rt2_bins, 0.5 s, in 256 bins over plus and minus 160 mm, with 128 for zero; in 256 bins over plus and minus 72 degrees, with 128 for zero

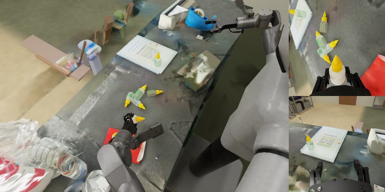R 370 -424 188, 88 39 -28, 41 -91 -1, 72. L 409 202 95, 30 -70 -65, -60 39 -70, 36. Camera 201 427 761, 30 -44 -84, -83 -56 0

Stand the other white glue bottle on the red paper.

0 128 128 128 128 128 128 0 110 153 130 94 160 167 182
